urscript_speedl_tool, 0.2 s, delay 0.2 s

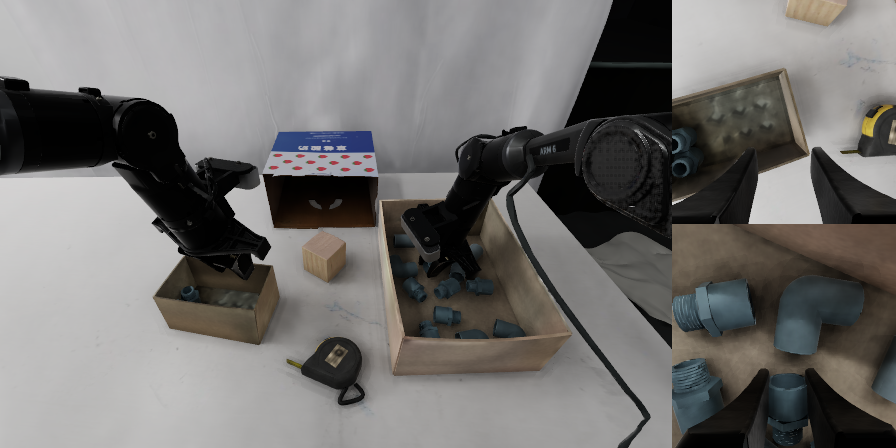R 167 460 442, -20 98 4, -34 -11 93, 23. L -144 337 329, 18 96 20, 90 -9 -42, 35. Camera 482, -1 63 77, 100 1 0

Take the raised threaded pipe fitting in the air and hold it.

speedl(in_tool([0.084, -0.018, -0.190, -0.07, 0.23, 1.20]), a=5) # right
rq_move(255) # right
speedl(in_tool([0.013, 0.052, -0.011, -0.09, 0.15, 0.20]), a=5) # left
rq_move(167) # left
